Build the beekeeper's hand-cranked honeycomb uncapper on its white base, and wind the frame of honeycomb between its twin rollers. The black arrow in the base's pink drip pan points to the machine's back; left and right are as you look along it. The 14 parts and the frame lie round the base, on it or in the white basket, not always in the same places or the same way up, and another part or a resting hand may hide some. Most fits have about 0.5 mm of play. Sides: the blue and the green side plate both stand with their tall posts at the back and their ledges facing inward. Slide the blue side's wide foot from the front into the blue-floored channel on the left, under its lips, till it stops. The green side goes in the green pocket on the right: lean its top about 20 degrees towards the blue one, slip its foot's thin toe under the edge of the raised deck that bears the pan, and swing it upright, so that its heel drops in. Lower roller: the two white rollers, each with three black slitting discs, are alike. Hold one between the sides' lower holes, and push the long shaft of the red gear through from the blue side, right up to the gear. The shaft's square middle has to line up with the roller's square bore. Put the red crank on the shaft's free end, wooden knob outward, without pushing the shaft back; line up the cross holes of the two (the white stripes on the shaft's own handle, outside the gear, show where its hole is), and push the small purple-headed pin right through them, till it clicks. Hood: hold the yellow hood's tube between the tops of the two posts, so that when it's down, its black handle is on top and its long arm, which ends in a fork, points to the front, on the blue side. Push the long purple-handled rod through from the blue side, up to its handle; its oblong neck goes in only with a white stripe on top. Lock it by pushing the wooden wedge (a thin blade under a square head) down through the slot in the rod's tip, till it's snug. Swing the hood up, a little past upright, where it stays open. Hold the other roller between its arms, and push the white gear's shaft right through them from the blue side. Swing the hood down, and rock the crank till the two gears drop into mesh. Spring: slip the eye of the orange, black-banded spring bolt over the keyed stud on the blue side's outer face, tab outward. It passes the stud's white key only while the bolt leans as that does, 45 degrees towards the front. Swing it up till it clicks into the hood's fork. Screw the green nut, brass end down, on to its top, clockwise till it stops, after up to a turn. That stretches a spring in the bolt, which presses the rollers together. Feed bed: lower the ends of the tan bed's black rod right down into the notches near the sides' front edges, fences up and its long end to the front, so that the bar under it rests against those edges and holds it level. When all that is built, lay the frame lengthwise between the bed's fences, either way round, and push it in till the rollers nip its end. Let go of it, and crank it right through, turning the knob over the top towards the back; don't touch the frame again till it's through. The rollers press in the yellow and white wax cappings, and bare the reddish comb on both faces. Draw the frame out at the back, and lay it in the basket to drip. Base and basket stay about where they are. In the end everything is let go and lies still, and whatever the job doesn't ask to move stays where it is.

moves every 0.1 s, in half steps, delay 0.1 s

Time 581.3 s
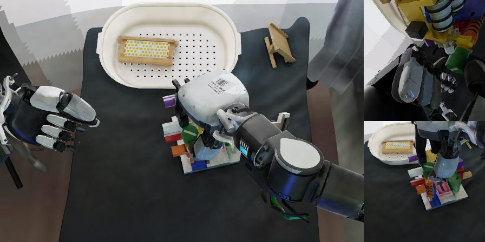C568 R501666310452586484539505408026 L459662315593502535501600492019

hold
R500502498500520500490
R502502496500542500490
R502504496502550496490
R499502494502550496490
R495500492502550498490
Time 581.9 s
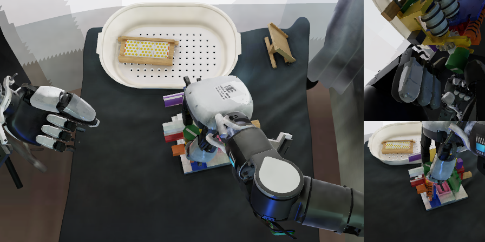C568 R501667311448585500507504400026 L459662315593502535501600492019

R495498494502550498490
R496500496502550498490
R496500498500552498490
R496502498500530496528
R496502496500510496528
